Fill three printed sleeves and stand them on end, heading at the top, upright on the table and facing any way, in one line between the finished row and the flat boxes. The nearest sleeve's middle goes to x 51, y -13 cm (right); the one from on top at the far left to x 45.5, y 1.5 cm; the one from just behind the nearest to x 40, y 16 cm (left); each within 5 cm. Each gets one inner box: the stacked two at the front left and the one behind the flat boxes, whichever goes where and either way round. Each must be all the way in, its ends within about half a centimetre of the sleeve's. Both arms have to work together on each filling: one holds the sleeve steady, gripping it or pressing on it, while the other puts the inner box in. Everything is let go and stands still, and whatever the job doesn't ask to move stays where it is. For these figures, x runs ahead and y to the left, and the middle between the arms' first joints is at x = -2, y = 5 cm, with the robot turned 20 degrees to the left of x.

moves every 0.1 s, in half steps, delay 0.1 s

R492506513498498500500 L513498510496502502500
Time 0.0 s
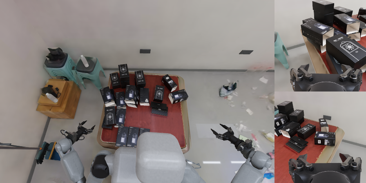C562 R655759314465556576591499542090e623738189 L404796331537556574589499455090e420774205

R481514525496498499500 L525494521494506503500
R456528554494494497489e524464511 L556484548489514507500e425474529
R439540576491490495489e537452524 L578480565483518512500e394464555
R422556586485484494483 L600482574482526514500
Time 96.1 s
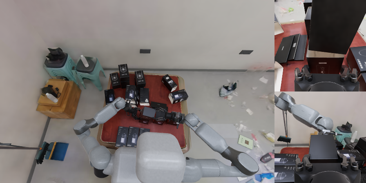C562 R530761341414542530524482595067e649709245 L519817351573566482477500403074e403754303

R491520511491500495490
R491520509491500495490
R493520511491500495490
R491518509491500495490
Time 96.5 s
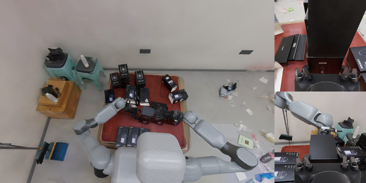C562 R529764344416546527524486596067e649706251 L519817351573566482476500403074e403754303

R491516509493500495490
R495510505
R498506500
R500504498
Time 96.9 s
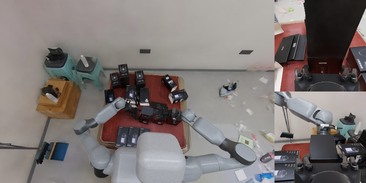C562 R527766345417549526523489597067e648704256 L519817351573566482477500403074e403754303

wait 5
R497514508494500499490
R494526517489500495490
R493546521487500496490
R493556521488500497490
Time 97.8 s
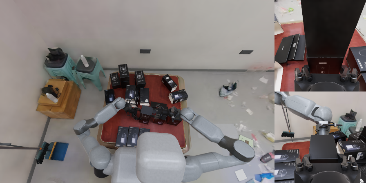C562 R527769347418552524524494597067e647703261 L519817351573566482477500403074e402754303

R498572514492500497490
R499578508
R502584504
R502584500
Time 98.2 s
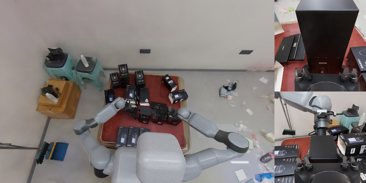C562 R526782350418553521523497597067e644702270 L518817351573566483477500403074e402754303

R502574500
R502562498
R502538498498500498519
R502520500498500498519
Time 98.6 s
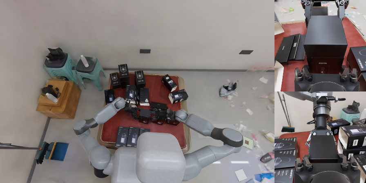C562 R526795350418554521524498597067e642705276 L518817351573566483477500403074e402754303

R500506502500500500516
R500502502500500500505
hold
hold
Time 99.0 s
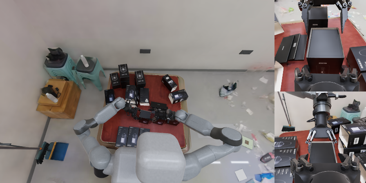C562 R526797350418554521524498597084e642705277 L518817351573566482477500403074e402754303

R510478499 L500500500500500500516
R520456496 L500500500500500500517
R530424498 L500500500500500500513
R538408497
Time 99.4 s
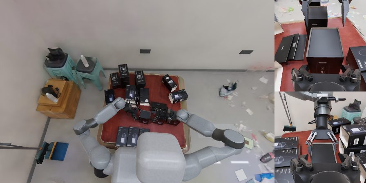C562 R528792348419555519523499597084e644704272 L518817351573566482477500403087e402754303

R544388501 L487484508
R548380498 L471470514
R541394503 L456456521
R533414504 L452450520
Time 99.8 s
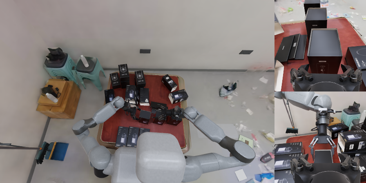C562 R537772346419555519523500597084e648704257 L515813352573566482476499403089e400752303

R520448502 L446428519
R508472503 L440410519
R502490500 L444412521
R500496500 L456426518
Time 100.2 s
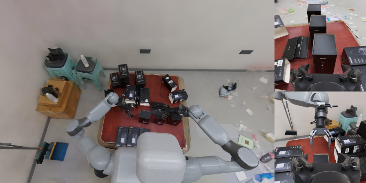C562 R540763346419554521524498597084e648705251 L504799355573566482476499403089e394745301

L475458509
L489480507
L496494500
L496496502
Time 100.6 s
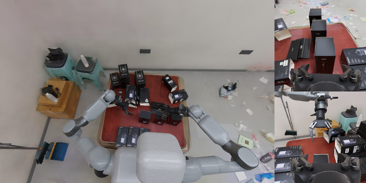C562 R540763346419554521524498597084e648705251 L499791356573566482476500403089e391741300

L496498502
L496498502
hold
hold
hold
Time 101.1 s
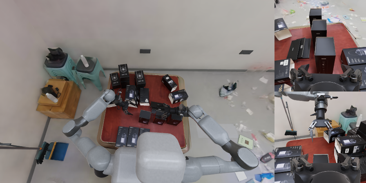C562 R540763346418554521524498597084e648705251 L499791356573566482477500403089e391741300

hold
hold
hold
hold
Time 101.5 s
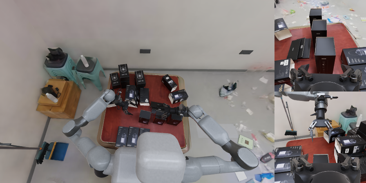C562 R540763346418554521524498597084e648705251 L499791356573566482477500403089e391741300

hold
hold
hold
hold
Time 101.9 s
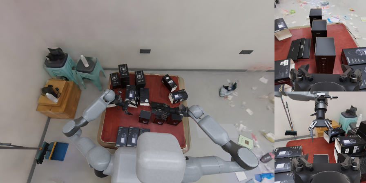C562 R540763346418554521524498597084e648705251 L499791356573566482477500403089e391741300

hold
hold
hold
hold
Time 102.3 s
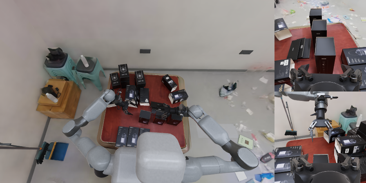C562 R540763346418554521524498597084e648705251 L499791356573566482477500403089e391741300

done
